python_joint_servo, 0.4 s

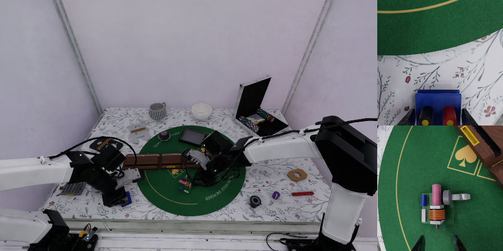R joints 53 106 64 -16 -20 -2, 216 -19 51, 3 58 -81, 87 -41 -27, 30. L joints -39 70 31 -38 6 21, 158 252 27, 13 -24 -96, -87 -49 0, 48. Camera -167 -1 655, 76 2 -65, 2 -100 0
right.servo_j([0.926, 1.854, 1.109, -0.282, -0.343, -0.030])
right.gripper.move(0.030)
left.servo_j([-0.678, 1.215, 0.545, -0.657, 0.107, 0.370])
left.gripper.move(0.048)

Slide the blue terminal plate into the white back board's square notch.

left.servo_j([-0.679, 1.218, 0.546, -0.659, 0.099, 0.371])
left.gripper.move(0.024)
